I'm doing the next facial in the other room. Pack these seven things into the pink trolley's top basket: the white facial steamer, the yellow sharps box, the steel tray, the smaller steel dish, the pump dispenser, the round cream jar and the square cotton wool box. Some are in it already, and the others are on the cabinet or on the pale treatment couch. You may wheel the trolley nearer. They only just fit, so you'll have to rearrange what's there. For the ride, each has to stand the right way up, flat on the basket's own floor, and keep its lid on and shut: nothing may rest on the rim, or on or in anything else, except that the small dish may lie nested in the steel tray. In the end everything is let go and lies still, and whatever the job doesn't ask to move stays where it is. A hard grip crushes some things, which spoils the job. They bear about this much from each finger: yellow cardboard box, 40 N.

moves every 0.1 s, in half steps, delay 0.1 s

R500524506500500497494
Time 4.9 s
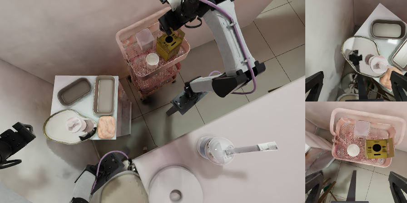C579 R519637360468588535575502566090 L387637251472589536578499563090

R501548514499500492494
R501570520499500489486
R500574527503500487489
R499570531506498487494
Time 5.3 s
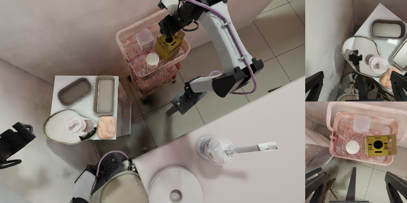C579 R520646361472591531576501565077 L387637251472589536578499563090

R498570536506498487488
R498570538508498485488
R498578541508498485494
R498580538508496485489
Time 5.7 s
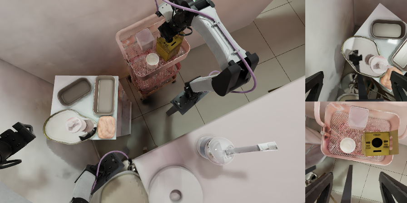C579 R520659364479593530576496565063 L387637251472589536578499563090

R498580541508496485489
R498578541508496485494
R497578543508496485488
R497578540506496484488
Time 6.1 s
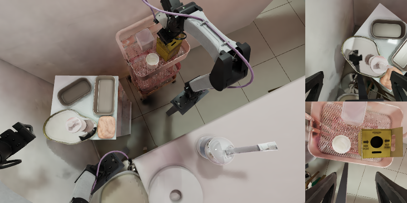C579 R521674368486595529575491566050 L387637251472589536578499563090

R498574538508498485494
R498552530506498490500
R500542527508498491489
R499534526507498493489
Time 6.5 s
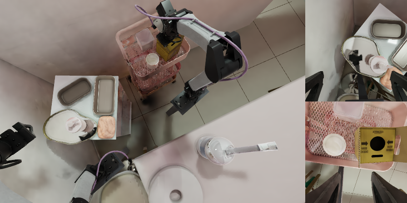C579 R521686372492595529574486566039 L387637251472589536578499563090

R501538520505496491493
R501536514501496490500
R502530510502498491500
R502524510502498491500
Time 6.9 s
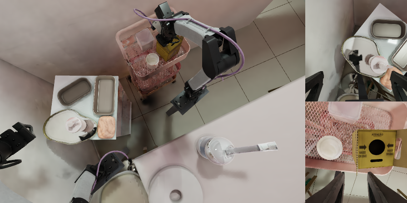C579 R520691375495595531573483566031 L387637251472589536578499563090

R503522508501498493500
R505522507501498493500
R503522505501498493500
R504522504499498492500
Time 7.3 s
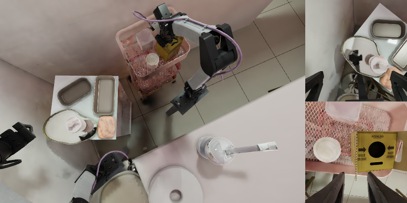C579 R520694376496595532573481566031 L387637251472589536578499563090

R503518503500498494500
R504512501
R506506500
R504506498
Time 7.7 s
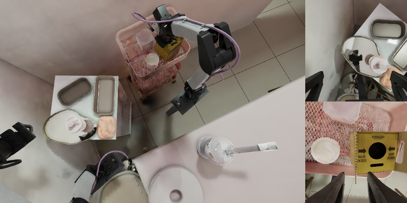C579 R520696377497595532572480566031 L387637251472589536578499563090

R505506497
R505506497
R505506497
R504504498
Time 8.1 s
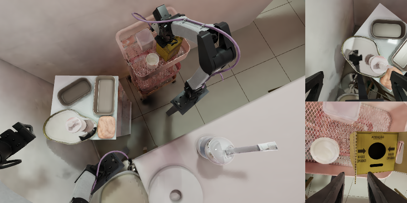C579 R520696377497595532572480566031 L387637251472589536578499563090

R503504497
hold
hold
hold
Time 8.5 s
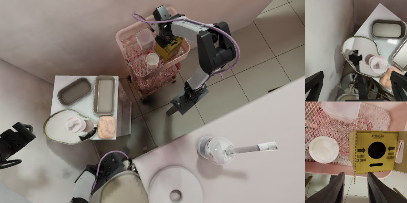C579 R521696377498595532572479567031 L387637251472589536578499563090

hold
R500518503
R501536508
R499548513
R497544519
R493530523506500502500
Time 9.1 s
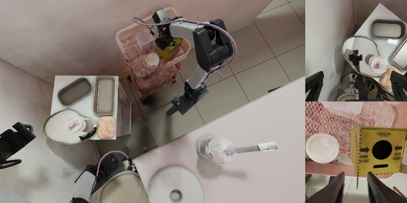C579 R521703376500596529571480568031 L387637251472589536578499563090

R493512523507500504500
R494510522507500504500
R497510519506500502500
R500514516
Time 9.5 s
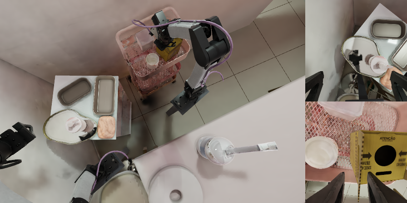C579 R520706378499595530570479568031 L387637251472589536578499563090

R502516515
R502514515
R502514515
R504510514
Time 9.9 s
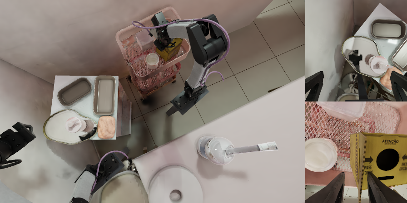C579 R520709379499595531570479568031 L387637251472589536578499563090

R503504511503502503495
R505500510503502503495
R503498508503502503490
R502498507501502501490
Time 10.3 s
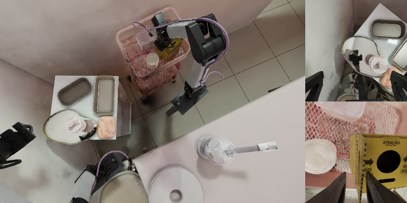C579 R520710379499595531570478568025 L387637251472589536578499563090

R502498507501502501490
R502498507501502501491
R502498504500502503494
hold
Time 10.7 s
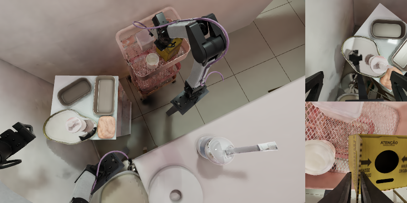C579 R521710380499595532570478567011 L387637251472589536578499563090

hold
R496500499
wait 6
R499498501500500500495
R499498501500500500495
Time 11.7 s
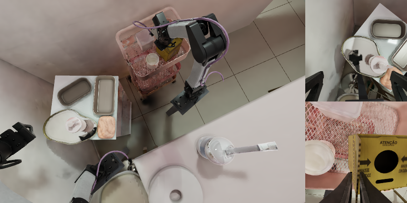C579 R521710380499595532571478567008 L387637251472589536578499563090

R499498501500500500495
hold
hold
hold
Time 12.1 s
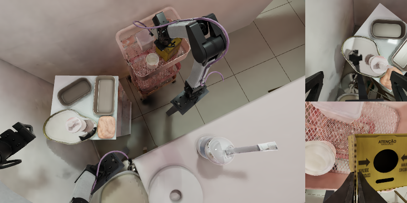C579 R520710380498595531571479567004 L387637251472589536578499563090

R501498501501500499505
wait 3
R501488501503500497500
R503478503504500496500
R512472508505504494500
R519466514508510494500
R528468520508516497500
R531472522510520498500
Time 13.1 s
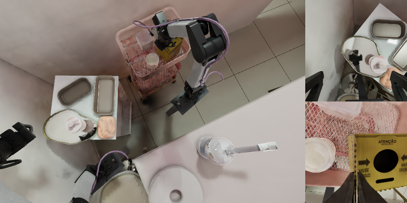C579 R521710380501596529571479567004 L387637251472589536578499563090

R533474526511524499500
R525474523511520499500
R520474523511516499500
R518476522510516501500
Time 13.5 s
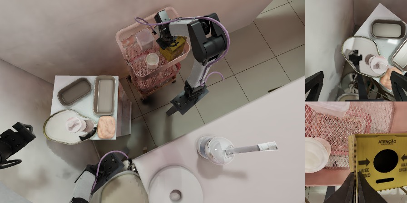C579 R525709381504596529576478561004 L387637251472589536578499563090

R523476523510518501500
R525478523510518501500
R524480521511518499500
R518480519511514499500
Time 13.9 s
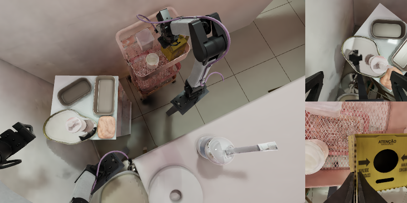C579 R527709382505596529580479556004 L387637251472589536578499563090

R511480518510510498500
R509480516510508498500
R509480516510506498500
R508482515510506498500
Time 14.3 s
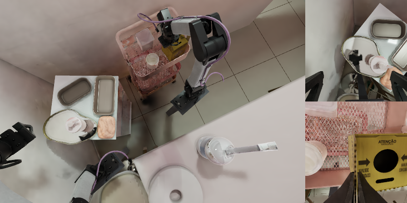C579 R528709382506595530581478554004 L387637251472589536578499563090

R508482515508506499500
R506482514508504499500
R505484512508502499500
R501486508507502501500
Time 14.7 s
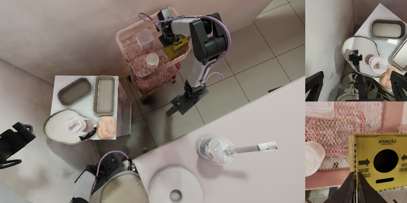C579 R529708383507595531582477552004 L387637251472589536578499563090

R499492507
R497498503
hold
hold
